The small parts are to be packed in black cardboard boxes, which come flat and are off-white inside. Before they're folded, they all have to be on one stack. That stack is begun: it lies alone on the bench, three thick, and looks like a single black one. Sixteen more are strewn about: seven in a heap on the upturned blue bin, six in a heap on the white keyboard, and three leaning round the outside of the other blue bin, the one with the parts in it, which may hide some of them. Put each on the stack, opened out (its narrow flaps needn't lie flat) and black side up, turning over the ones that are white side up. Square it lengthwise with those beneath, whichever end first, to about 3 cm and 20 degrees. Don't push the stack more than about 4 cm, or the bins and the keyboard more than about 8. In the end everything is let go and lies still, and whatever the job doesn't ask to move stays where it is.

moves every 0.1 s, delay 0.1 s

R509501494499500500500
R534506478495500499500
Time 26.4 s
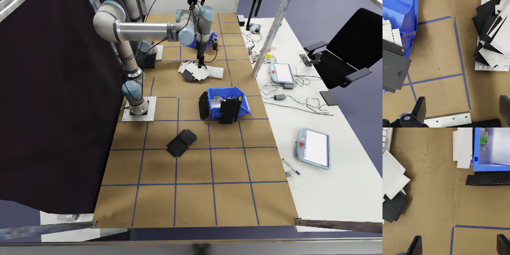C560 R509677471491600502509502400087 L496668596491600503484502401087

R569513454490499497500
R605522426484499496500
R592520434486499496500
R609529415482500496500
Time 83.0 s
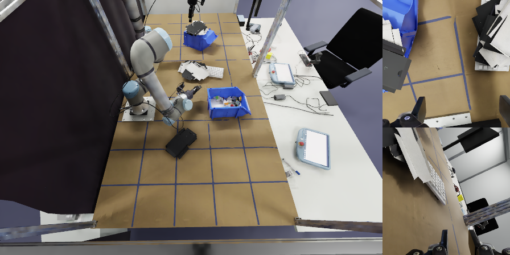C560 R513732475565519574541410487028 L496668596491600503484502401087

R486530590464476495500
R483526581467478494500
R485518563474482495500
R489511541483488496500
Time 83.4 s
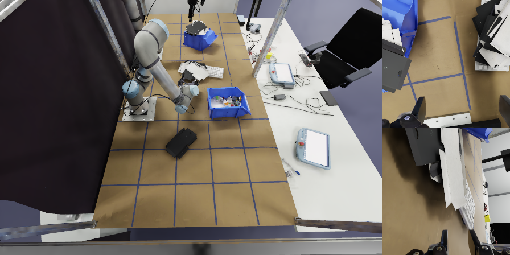C560 R510740496551539576537410521028 L496668596491600503484502401087

R494505524490493497500
R497501512495496498500
R500499505498498498500
R501499502
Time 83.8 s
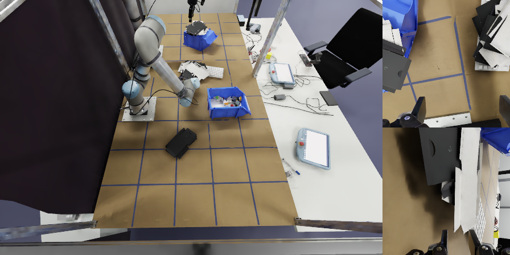C560 R508742504546546576533412534028 L496668596491600503484502401087

R502498500
R502498500
R501498500
R501499500
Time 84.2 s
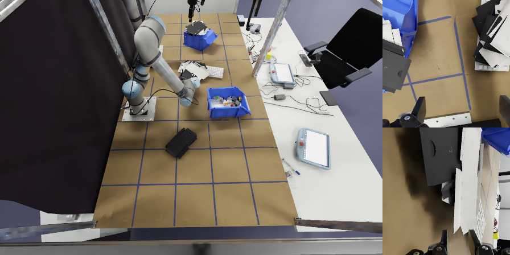C560 R508742504546546576532412534028 L496668596491600503484502401087

hold
hold
hold
R503503504500500501512
R505505509500501501512
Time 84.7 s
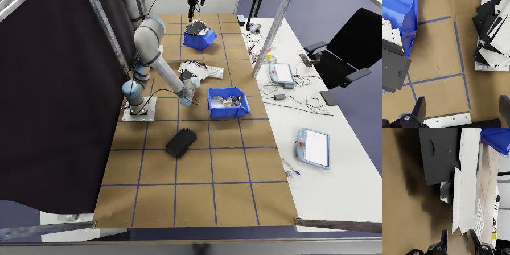C560 R508742504546546576531411534028 L496668596491600503484502401087

R508507514500501501512
R510509517499501501512
R508508514499501501507
R509509515
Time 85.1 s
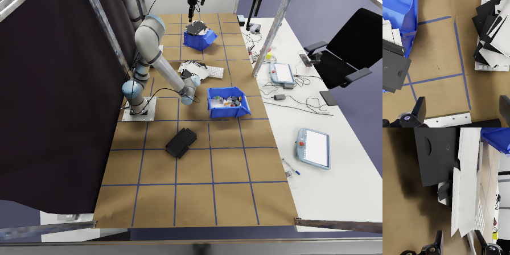C560 R510743507547546576532412534039 L496668596491600503484502401087

R509510515
R510511516
R511512517
R510511516
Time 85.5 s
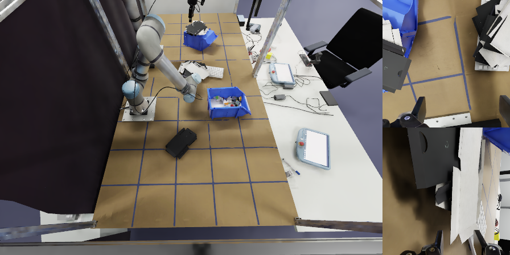C560 R512745511547547575532412535040 L496668596491600503484502401087

R508510513
R506508510
R504506507500500500478
R502505505500500500478
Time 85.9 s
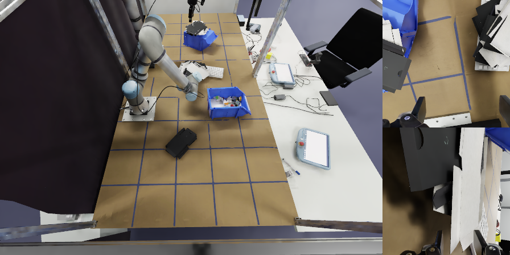C560 R514747514547547575532412535040 L496668596491600503484502401087

R502504504500500500478
R502503503
R501497502502500499481
R500491500504500497495
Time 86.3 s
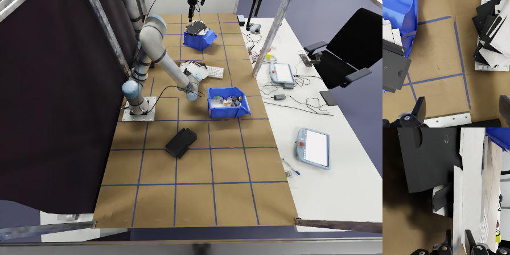C560 R515747515547546575532412534018 L496668596491600503484502401087

R499486500505500495493
R499482500506500494493
R500481500507500494491
R500480501507500493494
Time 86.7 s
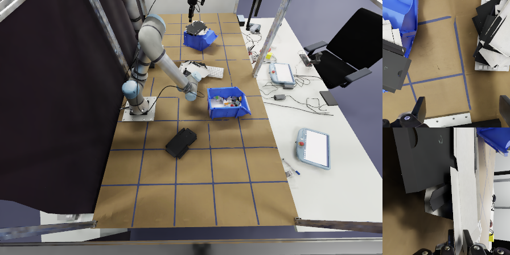C560 R515744516548542577529409531013 L496668596491600503484502401087

R501481502508500493493
R501482502508500493494
R501486502506500495491
R500489501504500497493
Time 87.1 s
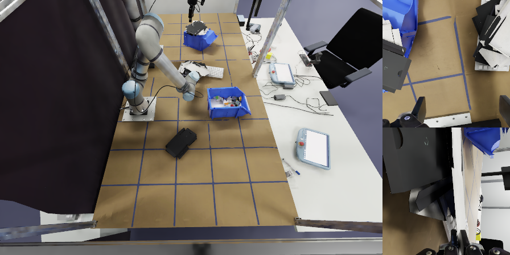C560 R516740516551534579523406525007 L496668596491600503484502401087

R499487500504500497493
R498484499505500496495
R497483498505500495500
R497480497506500494500
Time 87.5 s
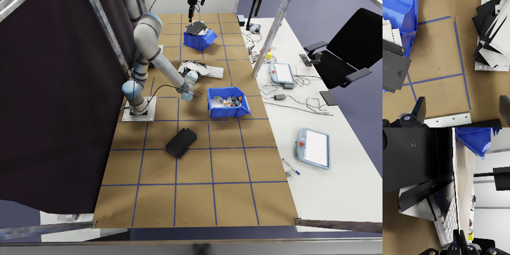C560 R516736516552529581520404521001 L496668596491600503484502401087

R496479497507500494500
R496480497506500494500
R497485498505500495498
R497490498503500497499
